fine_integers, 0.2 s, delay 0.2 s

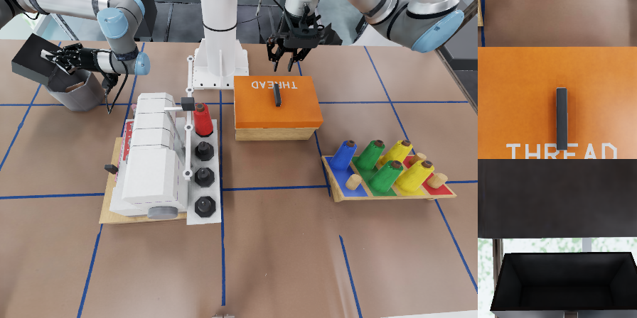R 160 -575 204, -10 -99 3, 100 -10 0, 13. L 263 204 246, 0 0 -100, -1 -100 0, 45. Camera 801 6 705, -41 7 -91, 6 100 5
16049,-57524,20353,12566,11395,-12940,1311,26318,20425,24578,31399,-222,45,4496

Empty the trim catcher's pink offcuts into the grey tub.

15796,-58339,22202,14312,12984,-11705,30,26318,20441,24555,31404,-241,41,4517
